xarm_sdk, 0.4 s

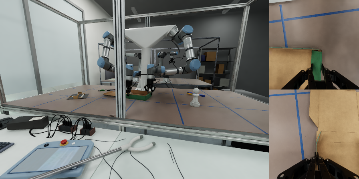R 545 -96 39, -8 -9 -99, -99 15 7, 4. L 425 122 39, 0 0 -100, 15 99 0, 35. Camera 1688 256 341, -95 -23 -20, -24 97 0
right.set_servo_cartesian([544.7, -96.4, 39.3, 175.9, -5.8, -98.5])
right.set_gripper_position(38)
left.set_servo_cartesian([424.9, 121.8, 39.1, 179.9, 0.0, 171.1])
left.set_gripper_position(340)

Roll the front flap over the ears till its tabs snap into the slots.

right.set_servo_cartesian([545.2, -98.4, 38.4, 175.9, -5.8, -98.5])
right.set_gripper_position(324)
left.set_servo_cartesian([425.1, 119.6, 37.3, 180.0, 0.0, 171.2])
left.set_gripper_position(226)
